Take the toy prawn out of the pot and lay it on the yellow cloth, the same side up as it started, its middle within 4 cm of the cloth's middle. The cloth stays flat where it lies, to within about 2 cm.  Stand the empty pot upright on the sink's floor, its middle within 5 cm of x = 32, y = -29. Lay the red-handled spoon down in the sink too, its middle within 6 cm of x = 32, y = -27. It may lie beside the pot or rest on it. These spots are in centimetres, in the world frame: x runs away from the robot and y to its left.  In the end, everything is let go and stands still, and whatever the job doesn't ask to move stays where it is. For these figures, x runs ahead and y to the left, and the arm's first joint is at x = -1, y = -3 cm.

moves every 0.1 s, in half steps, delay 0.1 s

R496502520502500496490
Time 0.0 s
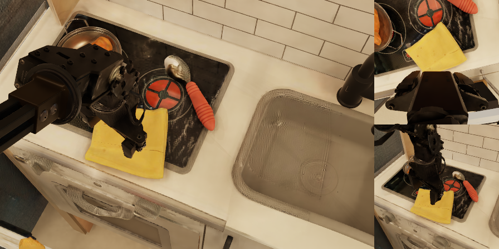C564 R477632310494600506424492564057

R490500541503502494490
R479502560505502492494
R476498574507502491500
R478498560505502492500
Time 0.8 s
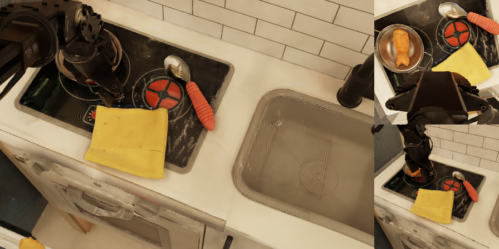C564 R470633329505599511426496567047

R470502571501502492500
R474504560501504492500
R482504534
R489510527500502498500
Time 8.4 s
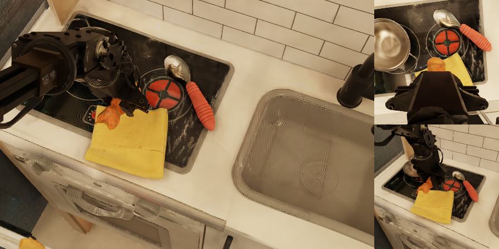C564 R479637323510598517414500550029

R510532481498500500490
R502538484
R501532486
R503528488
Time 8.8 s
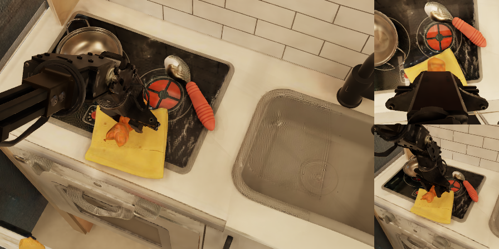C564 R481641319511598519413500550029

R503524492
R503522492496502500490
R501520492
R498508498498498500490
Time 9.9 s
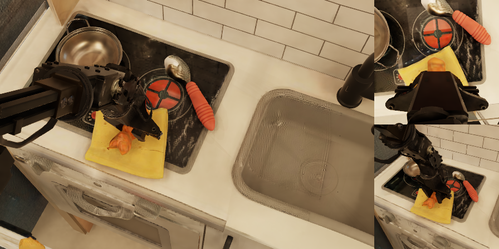C564 R481645319510598518413500550029

R500500500500500500516
R500500500500500500511
hold
hold
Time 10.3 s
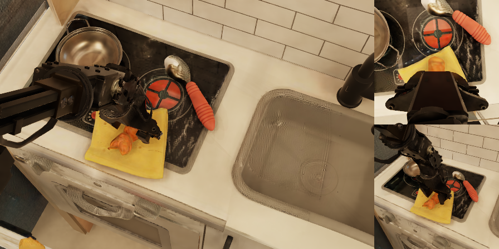C564 R481645319510598518413500550042

hold
R500476504499494494500
R499454508497488490500
R479438524494482485500
R463426542492478481500
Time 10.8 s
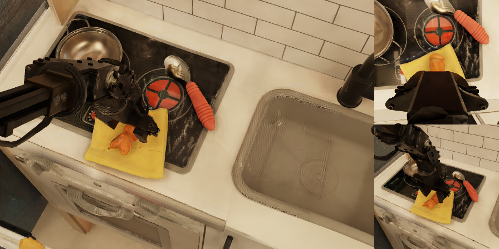C564 R480641318512598514411505545042

R446456551490474483490
R440486552488476485490
R441502548485480486494
R443508548485480486500
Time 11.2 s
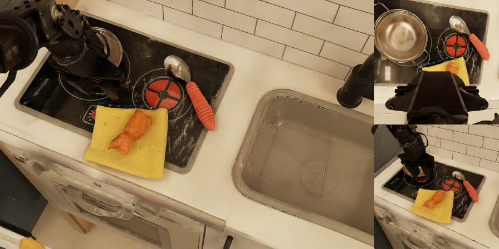C564 R471633328522597509407518531034

R443502548485478486500
R443500548487480487500
R443500548489480487500
R447500545487478487500
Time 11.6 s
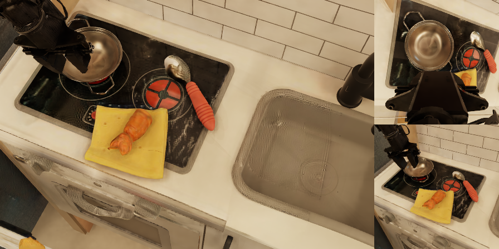C564 R460632338530595504406529516033

R456502538489482489500
R465502530493486491500
R480502518495490493500
R486508515494492495500
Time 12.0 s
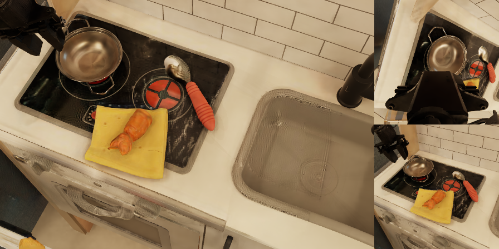C564 R452632345536593502407536505033

R488512515494494495500
R488514515495494493500
R489512511495494493500
R491508511496494496500
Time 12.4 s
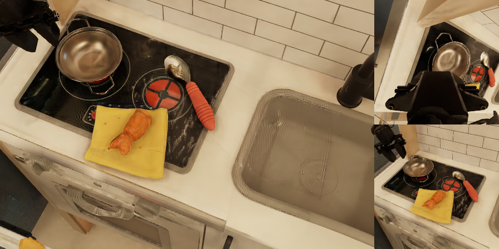C564 R450634347538592501408538501033

R493508511496494496500
R493508511496494496500
R495506508
R500502502500500500500
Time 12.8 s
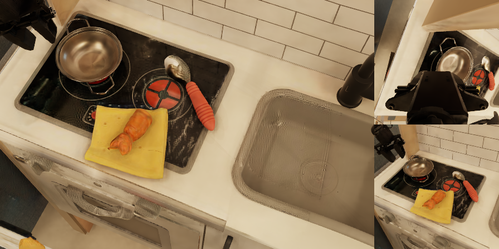C564 R448636349540592500408540497033

R504498498502504502500
R504496500
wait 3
R515520496
R529538491500502500500
R531540491
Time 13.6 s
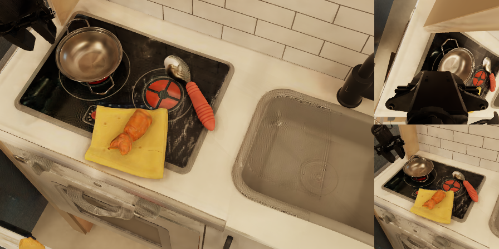C564 R449637349539592501408539497033

R529534491
R521530494
R515530496
R510520497498502498467
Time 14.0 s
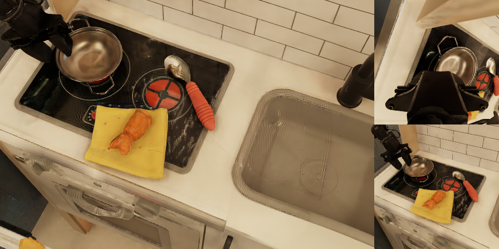C564 R453642348539592501408539498033

R506510497498502498467
R504506496498500498482
R504504498498500500494
R504504498500500500494
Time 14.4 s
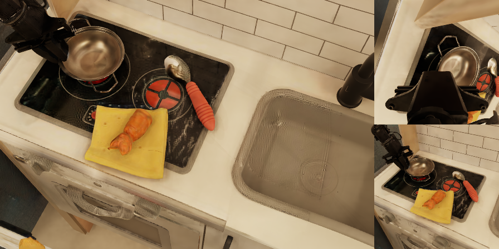C564 R453644348540592501408540498007

R504506496500500498494
R502476500500500500494
R498448502500500502494
R500434504
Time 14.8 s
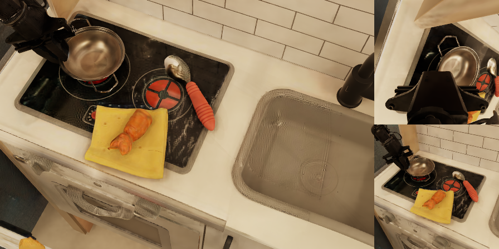C564 R454643348541591500409541497007

R502426504
R498458504
R496492502502500500494
R496506500
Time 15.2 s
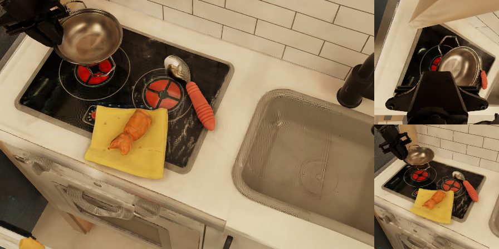C564 R454633348541591500409541497007

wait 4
R521496492500498498494
R544494485
R559494476
R569492471
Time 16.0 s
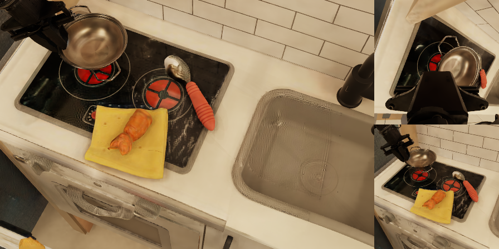C564 R457634346540591499409540496007

R563490473
R561492472
R566494469
R572492465
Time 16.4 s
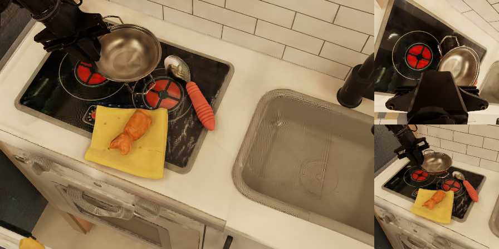C564 R469633340540592499408540497007

R574492466
R572492465
R570494465
R572492465
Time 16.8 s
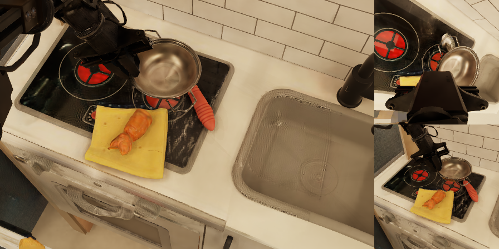C564 R483633334540592500408540497007

R574492464
R572494463
R570498463
R570504463500504498494
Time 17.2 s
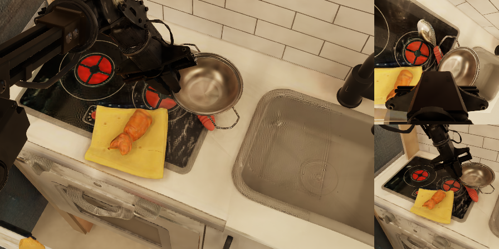C564 R496632327539592500408539497007

R570508463
R545504477
R545508479
R559516478
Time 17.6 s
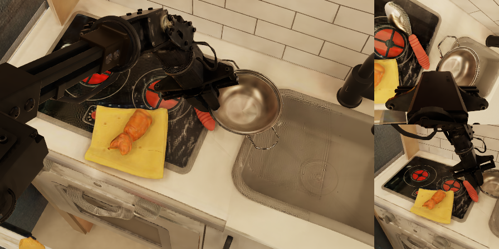C564 R508633322540592500408540499007

R571520473
R549516479
R545516479502506500494
R557518478
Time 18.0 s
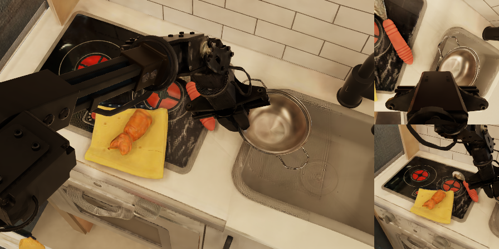C564 R517636317540592499408540499007

R565524473502504500494
R570522465
R572520467
R572518467
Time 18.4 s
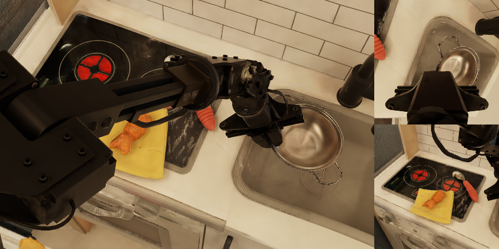C564 R529640312540592499408540498007

R572520467
R572520467
R563518473
R547538479502506498494
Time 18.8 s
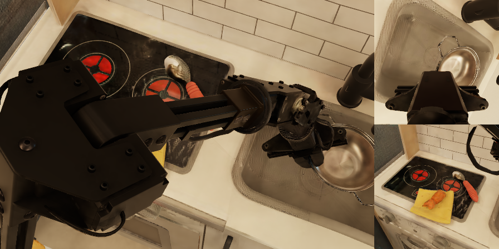C564 R543645306540592499408540498007

R532552485
R517544490
R509536495
R508532499
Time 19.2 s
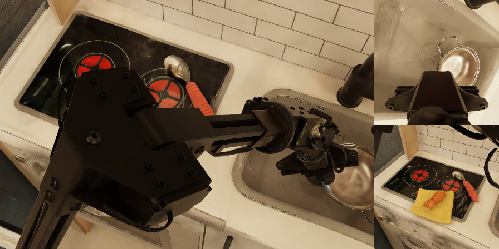C564 R546653304539592499408539501007

R506532501
R504528500
R504522500
R506516501
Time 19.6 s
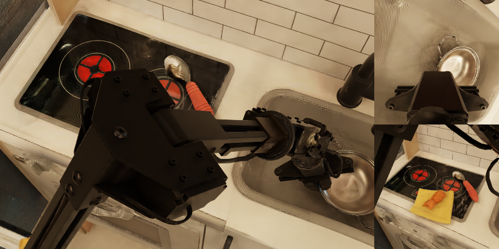C564 R547658304539592499408539501007

R506516503
R506514503
R506508501
R500502502500498500494
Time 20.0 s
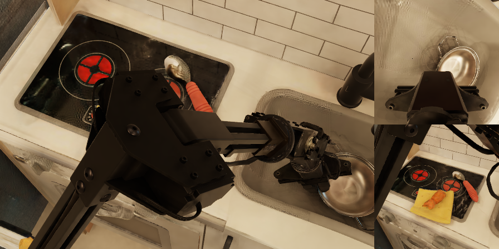C564 R547661304540592499408540501007

R493498505
R496500504
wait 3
R500500502500500500522
R500500500500500500522
R500500500500500500516
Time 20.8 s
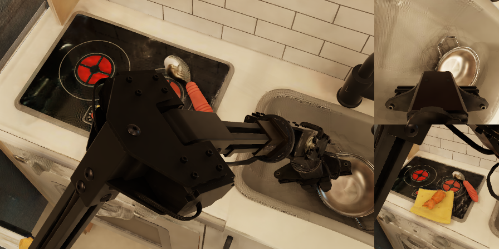C564 R547661304540592499408540501019

hold
hold
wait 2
R486484501498498502500
R476468501
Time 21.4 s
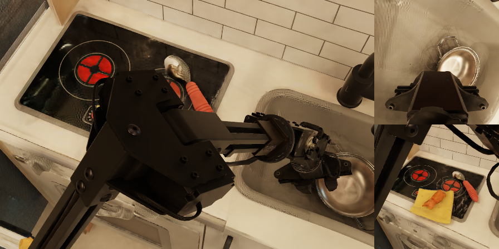C564 R547661304540592499408540501027

R478440502
R484420500
R500398498501492506500
R512382497501486512500
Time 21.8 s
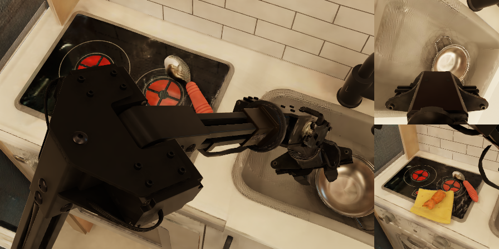C564 R543650304538593499407538497027

R490414515501486512517
R469446531503488508517
R449468541499484512509
R460478536499486508500
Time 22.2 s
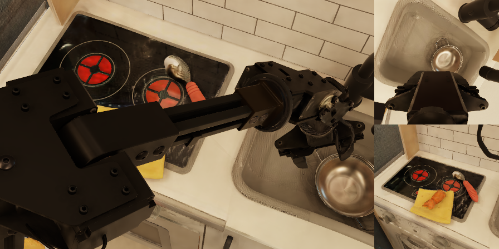C564 R540636306529596501405529489043

R456492532499486510500
R442502530496486516500
R432508531494486517500
R453504527497488510500
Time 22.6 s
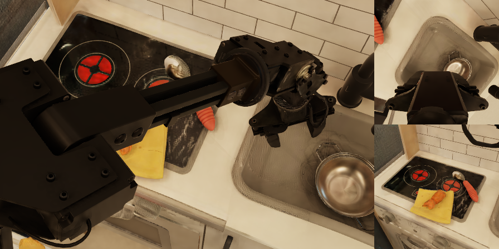C564 R531634313521598502404521480043

R453502527497488510500
R442500534497486514500
R439500540499484514500
R435504545498482516500
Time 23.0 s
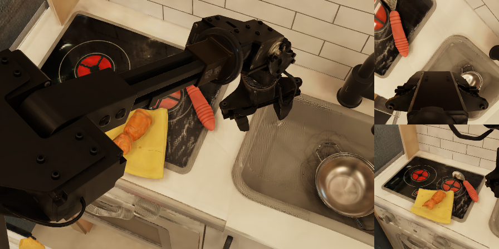C564 R522635319514599502405513472043

R439506540496484516500
R446508536495486513500
R461506528497488510500
R472514521499492506500
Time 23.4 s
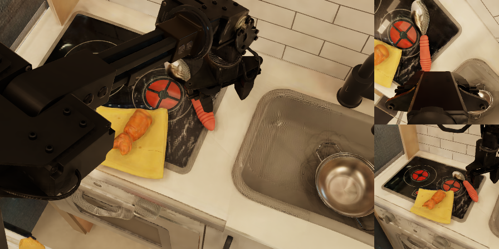C564 R510636326504600500407504463043

R476520516499496506500
R478522514
R481520510
R485514508500498504500
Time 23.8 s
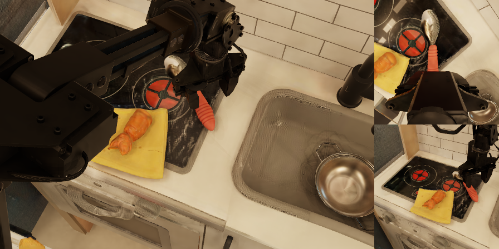C564 R506639329501600499408501460043

R485514508
R489512507
R498504502
R504494498500500500500
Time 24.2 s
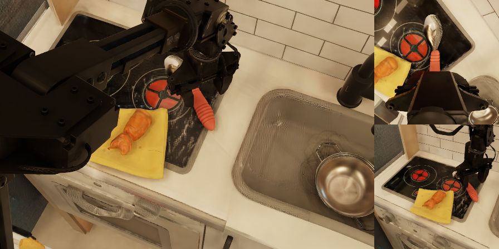C564 R505640330500600499409500459043

R504496496
R500498498
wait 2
R501518492
R503536486498496500500
R503538490
R499538490
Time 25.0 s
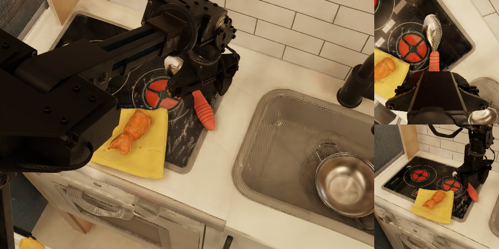C564 R505644330501600500409501458043

R499532492
R499528494
R501518494498498502463
R501510494498498502463
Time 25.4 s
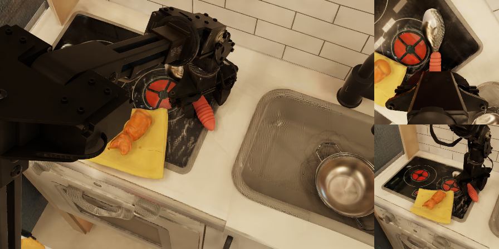C564 R505648329501600500410501457037

R500506496500500500477
R500506496500500500486
R500504496500500502486
R500504496500500502486
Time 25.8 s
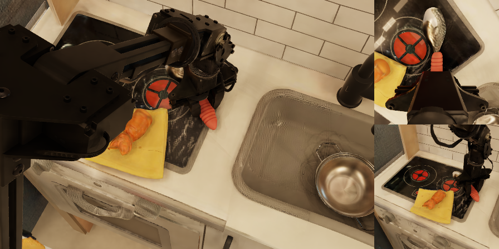C564 R505648329501600500410500457023

R504476500500500500490
R506446505502500498490
R504434502
R506428503
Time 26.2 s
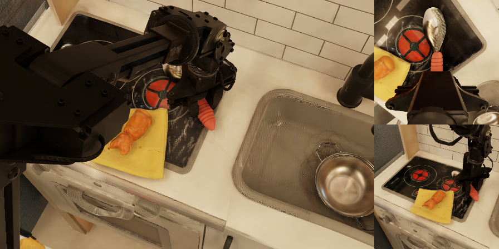C564 R504645328499600498410499457023

R502460502
R498492504500500500490
R496504502
R496502500
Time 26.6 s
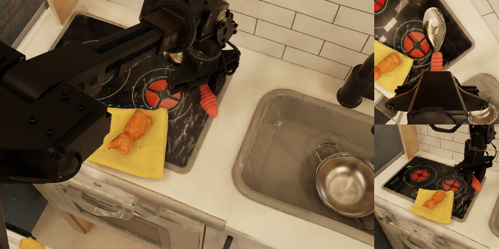C564 R505638329500600500410500457023

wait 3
R518506486500510500490
R537514474500520502490
R554510468500528500490
R567506461500534498490
R554504470502526500490
R552504465500526500490
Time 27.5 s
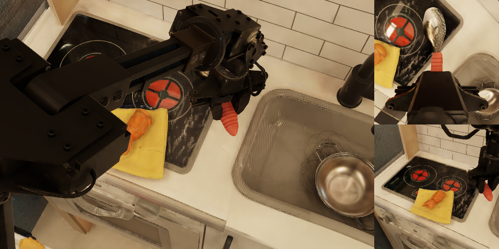C564 R515639322500600499403500475023

R557506458498532502490
R548508461498526504490
R554508462500528502490
R557510458498532500490
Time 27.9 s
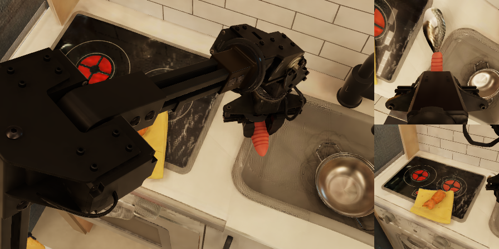C564 R525640315500600499400500492023

R550510463498526500490
R546528469500520500490
R547546475502518496490
R532540481502512498490
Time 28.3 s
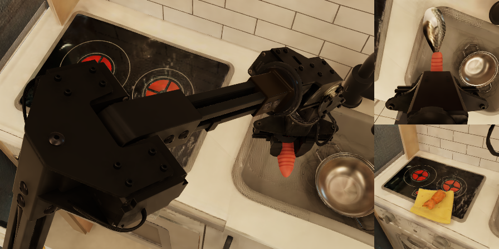C564 R533643309499600499400499506023

R514548485500504502490
R501558490
R495558491498498504490
R497550494
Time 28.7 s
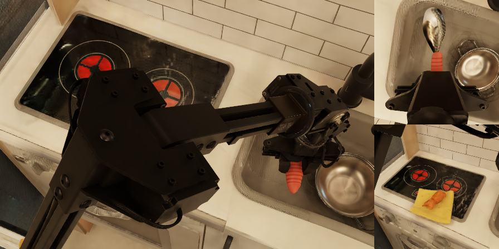C564 R536652307500600499401500510023

R496546496
R496540496
R496534498
R498522500
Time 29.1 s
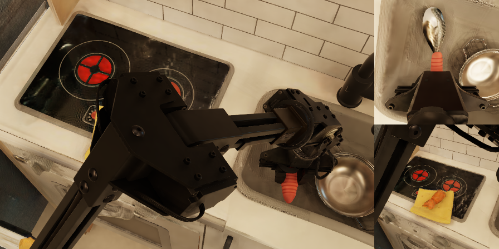C564 R536660306499600498400499510023

R500518502502500498490
R504516504
R504518504
R506518505
